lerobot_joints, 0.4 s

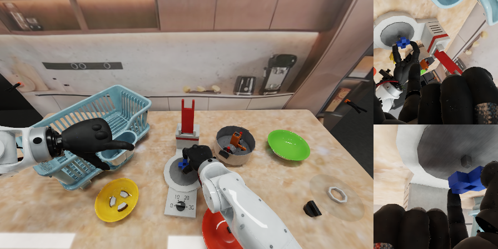R joints -79 -77 55 -87 -72 15 19, 491 0 62, 7 58 -81, -100 9 -2, 44, tips -11 -121 190, -10 -172 187, -10 -141 106, 3 -138 95, 18 -131 88. L joints 43 -13 -24 -105 60 -24 22, 430 207 228, -2 -30 -95, 67 -71 21, 64, tips -26 116 187, -20 195 186, -14 141 92, 4 140 85, 17 139 82. Camera 170 -9 615, 70 1 -71, 1 -100 0
{"right_j1.pos": -78.7, "right_j2.pos": -76.8, "right_j3.pos": 54.5, "right_j4.pos": -86.8, "right_j5.pos": -71.6, "right_j6.pos": 14.7, "right_j7.pos": 19.5, "right_grip.pos": 47, "right_thumb_x.pos": -11.4, "right_thumb_y.pos": -121.4, "right_thumb_z.pos": 190.0, "right_index_x.pos": -10.2, "right_index_y.pos": -171.7, "right_index_z.pos": 187.5, "right_middle_x.pos": -9.5, "right_middle_y.pos": -140.5, "right_middle_z.pos": 106.0, "right_ring_x.pos": 3.0, "right_ring_y.pos": -137.5, "right_ring_z.pos": 94.9, "right_little_x.pos": 18.4, "right_little_y.pos": -130.7, "right_little_z.pos": 87.7, "left_j1.pos": 43.5, "left_j2.pos": -12.6, "left_j3.pos": -23.5, "left_j4.pos": -105.0, "left_j5.pos": 59.7, "left_j6.pos": -24.4, "left_j7.pos": 21.6, "left_grip.pos": 68, "left_thumb_x.pos": -26.0, "left_thumb_y.pos": 116.2, "left_thumb_z.pos": 187.2, "left_index_x.pos": -20.1, "left_index_y.pos": 195.0, "left_index_z.pos": 186.1, "left_middle_x.pos": -14.4, "left_middle_y.pos": 140.6, "left_middle_z.pos": 92.0, "left_ring_x.pos": 3.7, "left_ring_y.pos": 140.1, "left_ring_z.pos": 85.0, "left_little_x.pos": 17.1, "left_little_y.pos": 139.1, "left_little_z.pos": 81.6}

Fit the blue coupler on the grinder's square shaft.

{"right_j1.pos": -80.6, "right_j2.pos": -76.8, "right_j3.pos": 56.3, "right_j4.pos": -84.9, "right_j5.pos": -68.5, "right_j6.pos": 12.0, "right_j7.pos": 14.2, "right_grip.pos": 28, "right_thumb_x.pos": -11.8, "right_thumb_y.pos": -121.9, "right_thumb_z.pos": 190.0, "right_index_x.pos": -10.5, "right_index_y.pos": -172.3, "right_index_z.pos": 187.7, "right_middle_x.pos": -9.5, "right_middle_y.pos": -140.5, "right_middle_z.pos": 106.0, "right_ring_x.pos": 3.0, "right_ring_y.pos": -137.5, "right_ring_z.pos": 94.9, "right_little_x.pos": 18.3, "right_little_y.pos": -130.8, "right_little_z.pos": 87.6, "left_j1.pos": 43.5, "left_j2.pos": -12.6, "left_j3.pos": -23.5, "left_j4.pos": -105.0, "left_j5.pos": 59.7, "left_j6.pos": -24.4, "left_j7.pos": 21.6, "left_grip.pos": 70, "left_thumb_x.pos": -25.2, "left_thumb_y.pos": 116.4, "left_thumb_z.pos": 187.1, "left_index_x.pos": -19.9, "left_index_y.pos": 194.7, "left_index_z.pos": 186.1, "left_middle_x.pos": -14.5, "left_middle_y.pos": 140.6, "left_middle_z.pos": 91.9, "left_ring_x.pos": 3.7, "left_ring_y.pos": 140.1, "left_ring_z.pos": 85.0, "left_little_x.pos": 17.1, "left_little_y.pos": 139.1, "left_little_z.pos": 81.6}
